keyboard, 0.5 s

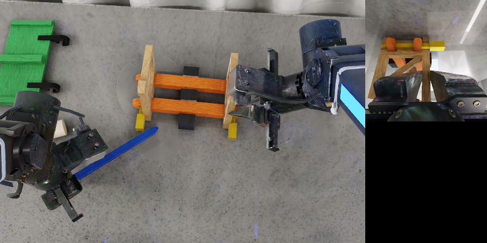R 91 750 301, -72 69 5, -8 -1 -100, 14. L -204 782 177, 6 100 4, -55 0 83, 22. Camera 834, 0 94 35, 100 0 0

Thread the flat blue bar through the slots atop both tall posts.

R> x14 L> a63 r62 w51 e19 x22
